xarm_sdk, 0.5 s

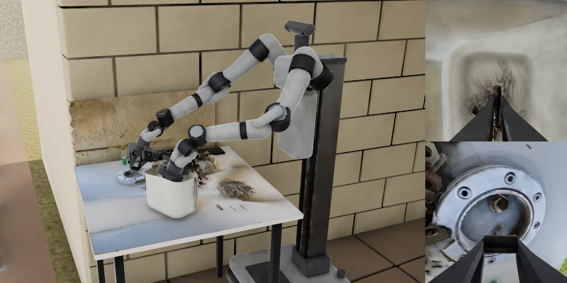R 643 -202 49, 37 -5 -93, 93 8 36, 33. L 583 105 80, 18 -40 -90, -90 -43 1, 7. Camera 986 1619 832, -34 -88 -34, -93 36 0
right.set_servo_cartesian([643.3, -202.4, 49.4, 158.7, 4.1, 93.3])
right.set_gripper_position(309)
left.set_servo_cartesian([583.5, 104.8, 80.3, 179.5, -26.0, -64.5])
left.set_gripper_position(66)

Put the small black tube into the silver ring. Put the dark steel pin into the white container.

right.set_servo_cartesian([647.2, -199.4, 32.4, 155.4, 1.5, 89.7])
right.set_gripper_position(0)
left.set_servo_cartesian([584.9, 103.0, 64.0, 180.2, -26.2, -65.0])
left.set_gripper_position(0)
